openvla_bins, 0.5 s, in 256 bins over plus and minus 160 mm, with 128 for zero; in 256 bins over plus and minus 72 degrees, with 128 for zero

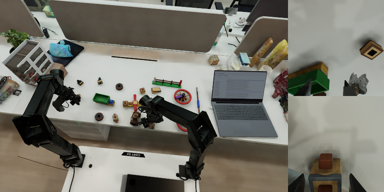R 46 168 910, -2 53 85, 92 -32 22, 52. L -393 18 888, 16 35 92, -73 -59 35, 38. Camera 888, 2 -52 -85

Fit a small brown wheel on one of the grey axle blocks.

128 129 129 128 128 128 37 128 128 128 128 128 128 104
